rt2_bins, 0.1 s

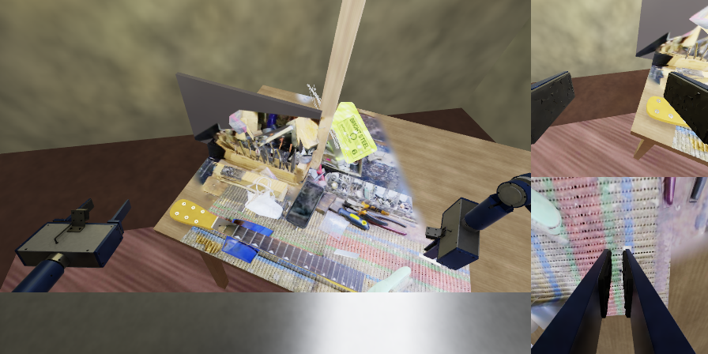R 382 -474 61, 0 0 -100, 88 -48 1, 9. L 444 393 210, 92 0 -38, -1 -100 -2, 86. Base. Camera 116 -1 761, 61 0 -79, 0 -100 0

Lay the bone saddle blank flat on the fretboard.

0 129 120 126 127 128 128 156 128 128 128 128 128 128 0 128 128 128
